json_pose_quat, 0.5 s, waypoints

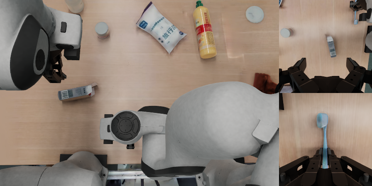R 149 76 26, -1 0 -100, 100 2 -1, 9. L 323 248 311, -1 1 -100, -100 1 1, 85. Camera 124 38 905, 19 1 -98, 2 -100 -1
{"right": {"position": [0.149, 0.076, 0.026], "rotation": [0.003, -0.702, -0.713, 0.001], "gripper": 0.009}, "left": {"position": [0.323, 0.248, 0.311], "rotation": [0.000, -0.704, 0.710, 0.009], "gripper": 0.085}}

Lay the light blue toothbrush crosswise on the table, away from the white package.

{"right": {"rotation": [0.002, -0.702, -0.712, 0.002], "gripper": 0.032}}
